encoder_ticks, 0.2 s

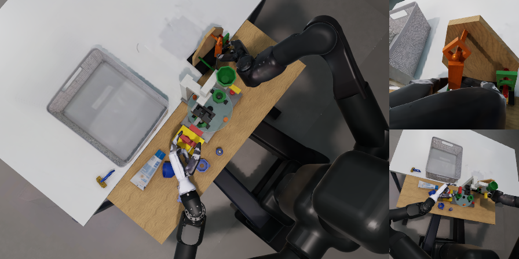R joints -105 -38 125 -7 164 -13 -68, 518 -221 146, 78 32 -53, 13 -92 -37, 17, tips -30 98 159, -34 136 174, -32 94 110, -52 98 108, -68 101 103. L joints -41 52 -64 -24 -56 -4 37, 416 77 193, 0 -100 9, 100 0 -1, 56, tips -7 103 161, -6 180 165, 9 105 109, 27 109 111, 48 115 108. Camera 356 140 1351, 6 -8 -99, -81 -59 0
849,1612,3467,1967,3912,1895,1276,17,-30,98,159,-34,136,174,-32,94,110,-52,98,108,-68,101,103,1577,2640,1316,1775,1409,2000,2467,56,-7,103,161,-6,180,165,9,105,109,27,109,111,48,115,108

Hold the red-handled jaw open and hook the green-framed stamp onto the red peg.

855,1618,3467,1995,3913,1916,1284,0,-31,98,159,-34,135,174,-32,94,110,-52,98,108,-68,101,103,1577,2640,1316,1775,1409,2000,2467,61,-7,103,161,-6,179,166,9,105,109,27,109,111,48,115,108
